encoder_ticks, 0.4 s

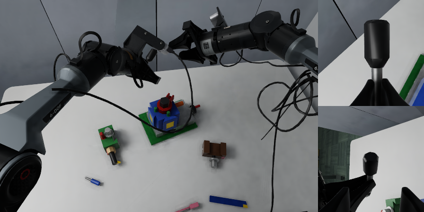R joints 13 109 -90 58 47 -6, 461 -67 291, 41 75 -52, 2 -58 -82, 46. L joints -29 111 -93 -3 33 18, 466 34 236, 56 -36 -74, -67 -73 -15, 9. Camera 10 48 710, 55 -8 -83, -14 -99 0
2194,3292,1019,2706,2581,1979,46,1721,3307,992,2019,2423,2249,9

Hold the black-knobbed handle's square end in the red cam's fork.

2207,3350,964,2719,2592,1989,47,1721,3307,992,2019,2423,2249,0
